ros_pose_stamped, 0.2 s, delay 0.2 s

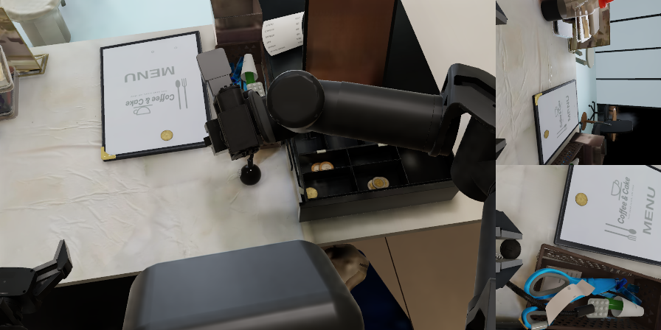R 489 -20 117, 40 9 -91, 21 -98 -1, 22. L 338 317 146, 95 -15 -27, -15 -99 0, 107. Camera 7 -9 891, 48 -5 -88, -14 -99 -2
right_pose: {position: {x: 0.4889, y: -0.0196, z: 0.1169}, orientation: {x: -0.972, y: -0.101, z: -0.210, w: 0.025}}
right_gripper: {position: 0.0221}
left_pose: {position: {x: 0.3375, y: 0.3174, z: 0.1457}, orientation: {x: 0.794, y: -0.060, z: 0.604, w: 0.047}}
left_gripper: {position: 0.1066}

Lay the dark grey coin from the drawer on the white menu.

right_pose: {position: {x: 0.5639, y: 0.0563, z: 0.0887}, orientation: {x: -0.948, y: -0.133, z: -0.285, w: 0.041}}
right_gripper: {position: 0.0000}
left_pose: {position: {x: 0.3377, y: 0.3175, z: 0.1455}, orientation: {x: 0.794, y: -0.060, z: 0.603, w: 0.047}}
